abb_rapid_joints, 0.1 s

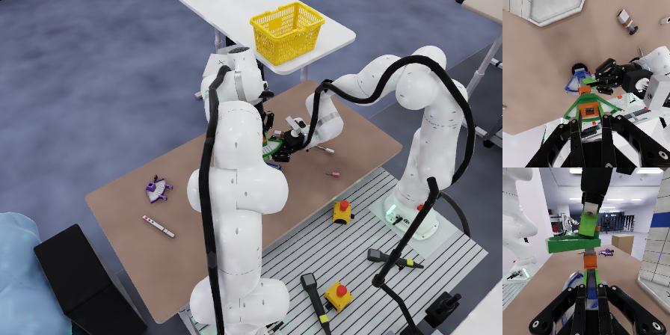R joints 43 12 -19 -144 120 103 -155, 426 -2 117, 16 99 0, 99 -16 2, 18. L joints -34 13 -4 -92 -11 94 -23, 425 14 217, -27 -6 -96, -17 -98 11, 39. Camera -274 578 1171, 50 -38 -78, -60 -80 0
T_ROB_R: MoveAbsJ [42.6,11.6,-18.9,-143.8,120.4,102.8,-155.1], vmax, fine, tool0;
T_ROB_R: g_MoveTo 18.1;
T_ROB_L: MoveAbsJ [-34.3,12.8,-3.9,-92.3,-11.3,94.0,-22.8], vmax, fine, tool0;
T_ROB_L: g_MoveTo 38.6;

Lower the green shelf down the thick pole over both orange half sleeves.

T_ROB_R: g_MoveTo 0.0;
T_ROB_L: MoveAbsJ [-36.9,11.1,-4.2,-94.9,-5.5,97.2,-27.3], vmax, fine, tool0;
T_ROB_L: g_MoveTo 0.0;
